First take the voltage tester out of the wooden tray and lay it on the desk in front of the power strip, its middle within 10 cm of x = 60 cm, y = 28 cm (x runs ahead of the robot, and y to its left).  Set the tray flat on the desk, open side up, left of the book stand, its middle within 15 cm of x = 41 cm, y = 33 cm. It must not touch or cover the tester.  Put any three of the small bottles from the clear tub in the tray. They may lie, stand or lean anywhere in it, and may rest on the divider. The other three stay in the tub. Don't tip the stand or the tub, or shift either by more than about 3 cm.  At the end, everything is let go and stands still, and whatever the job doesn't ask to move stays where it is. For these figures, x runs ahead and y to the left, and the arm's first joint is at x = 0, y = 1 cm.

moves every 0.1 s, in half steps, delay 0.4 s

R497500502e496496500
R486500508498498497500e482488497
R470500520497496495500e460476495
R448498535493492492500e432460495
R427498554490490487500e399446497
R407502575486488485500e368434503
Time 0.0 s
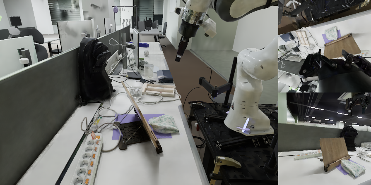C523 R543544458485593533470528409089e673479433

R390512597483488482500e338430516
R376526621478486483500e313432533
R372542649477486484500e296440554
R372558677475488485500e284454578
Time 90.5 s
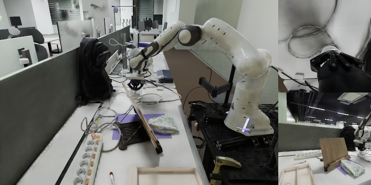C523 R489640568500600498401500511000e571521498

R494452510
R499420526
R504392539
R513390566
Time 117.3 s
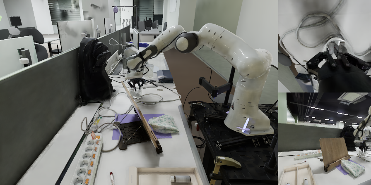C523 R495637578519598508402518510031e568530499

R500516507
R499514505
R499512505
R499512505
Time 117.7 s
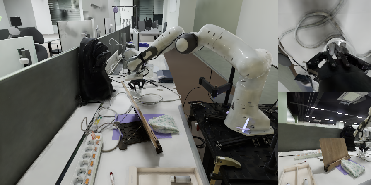C523 R495640578519598508402518510031e568531499

R499512505
R498510504
R497506502
R497502502
R496498500
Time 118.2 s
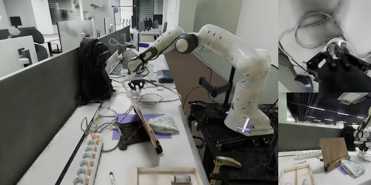C523 R495641578519598508402518510031e568531499

R497498499
hold
hold
hold
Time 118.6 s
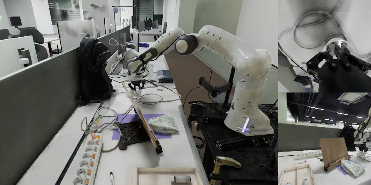C523 R495642578519598508402518510031e568533499

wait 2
R502498499500500500469
R502498499500500500469
R502498499500500500473
R502498499500500500478
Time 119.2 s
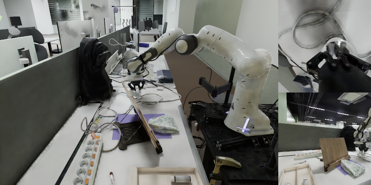C523 R495642578518598508402517510031e568533500

R502498499500500500478
R502498499500500500478
R496454500
R489410502
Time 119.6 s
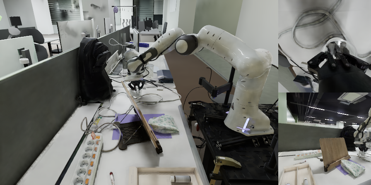C523 R495642579518598508402517510022e568532500

R491366501
R495338499
R501374495
R505422493
R509472488
R511502487495496496490
R512508488496496498490
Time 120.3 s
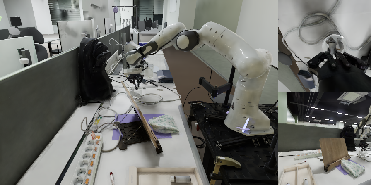C523 R493626580517598509402516511022e569527499

R507504492
R503500494
R501496497
R499492498
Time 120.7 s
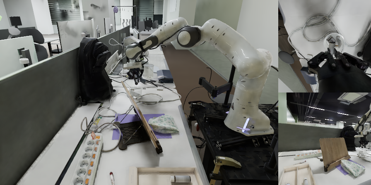C523 R493619580518598509402517512022e570522498

R499492498
R499494498
hold
hold
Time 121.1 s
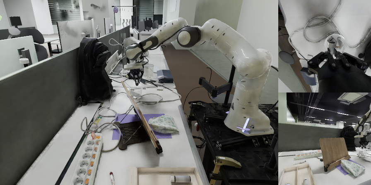C523 R494620579519598508402518510022e570522498

hold
R497504499
hold
hold
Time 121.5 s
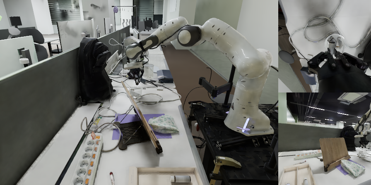C523 R494619579519598508402518510022e570521498

hold
hold
hold
hold
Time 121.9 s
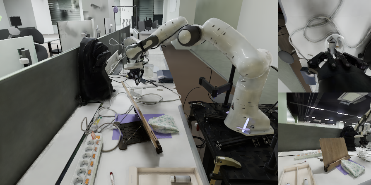C523 R494619579518598508402518510022e570521498

R500472461500492500490
R502446420500484500490
R505420381497476499490
R511402357497474499490
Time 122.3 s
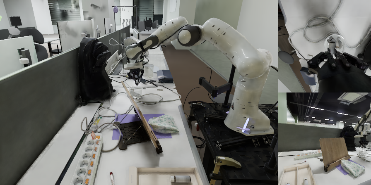C523 R494619579518598508402517510022e570520497

R521396349497472499490
R530398348499470498490
R534404353499468498490
R535408357502468499490
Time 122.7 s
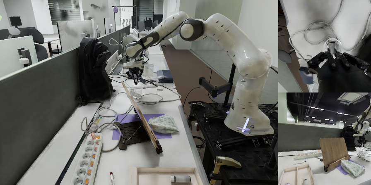C523 R490612567516598508401516502022e572509492

R532410361502468499490
R528410366502468499490
R525408368503468501490
R523408369503470501490
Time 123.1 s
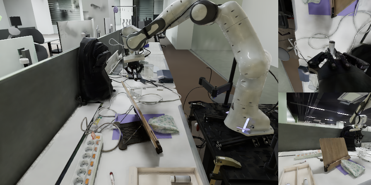C523 R491599547514599508402514489022e578493482

R521408370503470501490
R520406368502470499490
R522406367500470500490
R519404366499470498490
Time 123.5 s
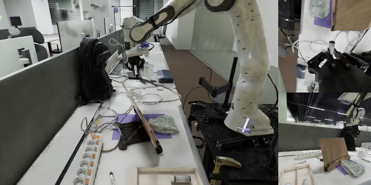C523 R492586526511599509404513475022e587480471

R517404367497472499490
R516404368497472499490
R514404369498472501490
R512406370500470500490
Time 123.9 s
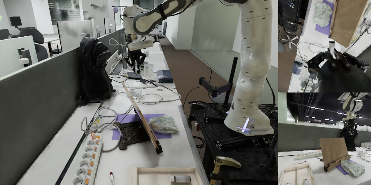C523 R493573506509599511409512461022e597472461

R512406370500470500490
R511404371500472500490
R509404372498472501490
R507402373497472499490
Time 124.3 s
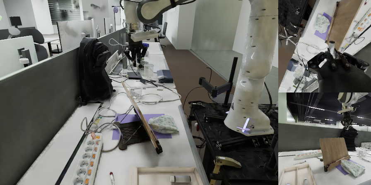C523 R494559485506599510415511448022e605468452

R503402373497472499490
R497400372497470499490
R496426382497474499490
R498452393497478499490
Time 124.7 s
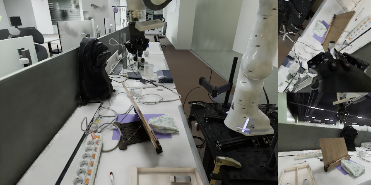C523 R497545462503599510425509435022e614465445

R499476403497480499490
R498486434499486498490
R501504439499486498490
R505518437499486498490
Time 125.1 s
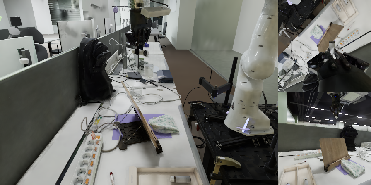C523 R498535445501600510433508426022e617465441

R506532427497484499490
R503528438498486501490
R502536441499486503490
R503542442500486504490
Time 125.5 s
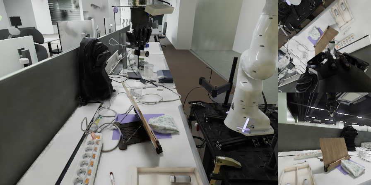C523 R499535433501600509439507421022e618465440

R505550437499484505490
R504540447499486505490
R506542448499486503490
R506546448499484503490
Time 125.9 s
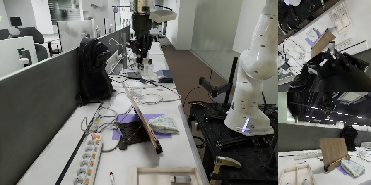C523 R501541423501600508445507417022e619465439

R505554441498482504490
R500544449498486504490
R501548446498486504490
R500552444498484504490
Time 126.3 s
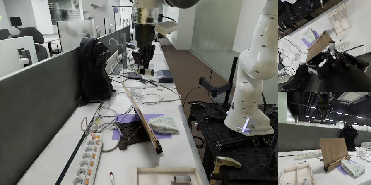C523 R503550414500600508451507413022e619465438

R499560436498482504490
R498550445498484504490
R497552444497484502490
R495556443498484504490
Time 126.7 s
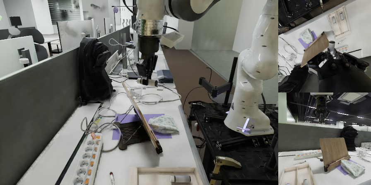C523 R506559406498600507458506410022e619465437

R495562436498482504490
R493552444499484503490
R493554444501484502490
R492556442500482504490
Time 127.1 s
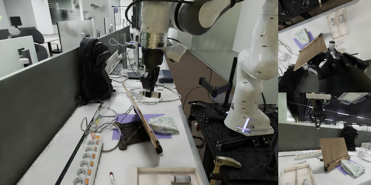C523 R508567399497600506463504407022e618465436

R492562435500482504490
R492552442500486504490
R493554440499488503490
R491556436500488504490
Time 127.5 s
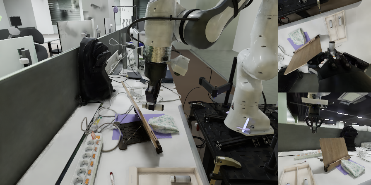C523 R511576392497600504471503404022e614466436

R492564431500486504490
R492552438499488503490
R494556434498488504490
R490558432498488504490
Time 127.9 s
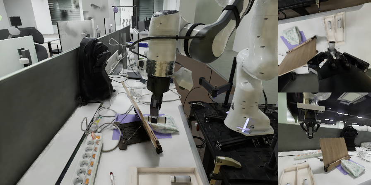C523 R513586385496600504479503402022e609467436

R492566426499488505490
R492554435498490504490
R491558433498490504490
R488562433496488505490
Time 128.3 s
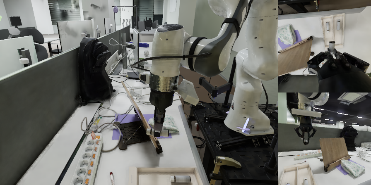C523 R515596377495600503488502401022e601470436

R487568426496488505490
R485558435498490504490
R483562436497494502490
R479568436498496504490
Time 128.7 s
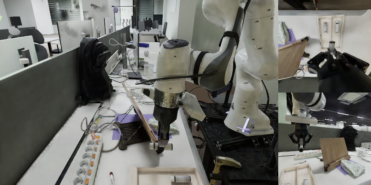C523 R517604371495600503494502400022e594473435

R479576431498496504490
R478566439
R476574447
R472582456
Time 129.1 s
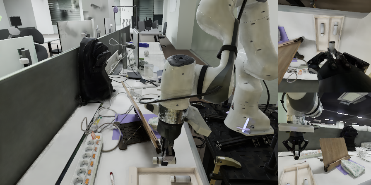C523 R520614364494600501500501400022e587477433

R472588463
R474578467
R473572469
R471562470498504504490
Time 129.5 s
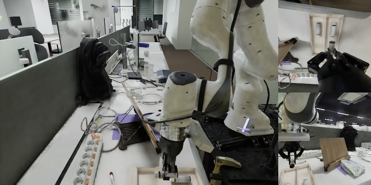C523 R521624359494600501503501400022e580483429

R469554474499504505490
R472548475499502505490
R473542477499502505490
R474536476499502505490
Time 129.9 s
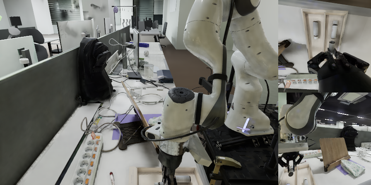C523 R521635358495600501503501400022e573489426

R473530477499502505490
R473528477499502505490
R474526478499504505490
R475526477499504505490
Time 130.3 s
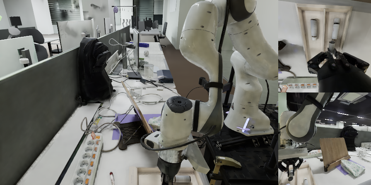C523 R521641357495600501503501400022e570493424

R476522479499502505490
R476518479499502505490
R476512479499502505490
R476508479500502507490
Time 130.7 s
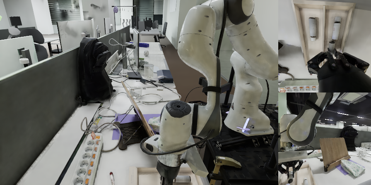C523 R521645357495600500503501400022e569496423

R476506479500502507490
R476506479500502507490
R481508483
R487508489
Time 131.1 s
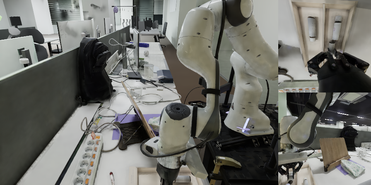C523 R521646357495600500503500400022e568497423

R493506495
R497502499
hold
hold
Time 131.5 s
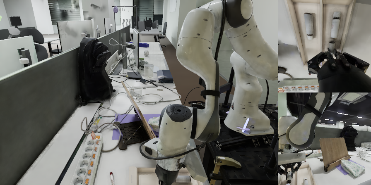C523 R518647355492600500502500400022e567498422

hold
hold
hold
hold
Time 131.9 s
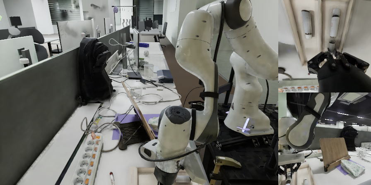C523 R517647354492600500502500400022e567499421

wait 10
R501494502502500499514
R501490502500500500514
R501446502500500500514
R501404502501500497507
R496364505
R492338509
R489330513
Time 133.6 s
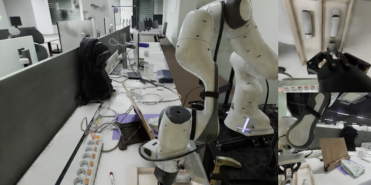C523 R517647354492600500502500400033e567498422

R491332517
R493336516
R492340514
R497388511
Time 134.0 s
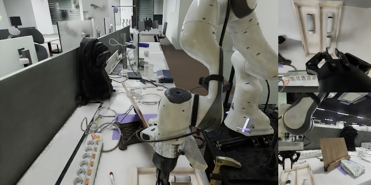C523 R514626353491600499500499400036e574488427

R502434508
R505474501500496496500
R508498498498496492500
R506504499498496492500
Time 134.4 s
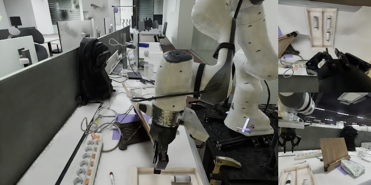C523 R512605354490600500500500400036e584479431

R505502497498498492500
R502500496499498494500
R501500495
R499498494
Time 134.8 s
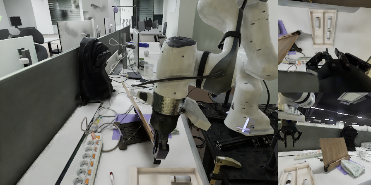C523 R512600355490599501501501400036e588476432

R496498493
R494500494
R495500496
R496502498
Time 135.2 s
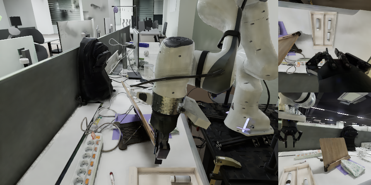C523 R513600355492600501501501400036e588476432

hold
hold
hold
hold
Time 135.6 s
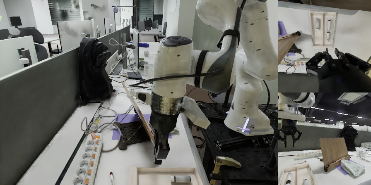C523 R513600355493600500502501400036e588477432

hold
hold
hold
hold
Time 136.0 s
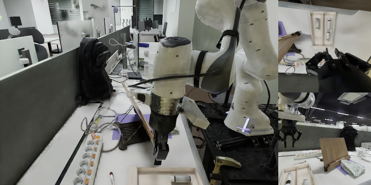C523 R513600355493600500501500400036e587477432

hold
hold
hold
hold
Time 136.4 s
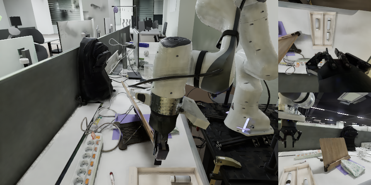C523 R513600355493600500501500400036e587477432

hold
hold
hold
hold
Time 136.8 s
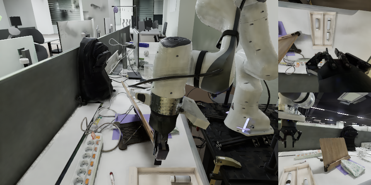C523 R513600355493600500501500400036e587477432

done
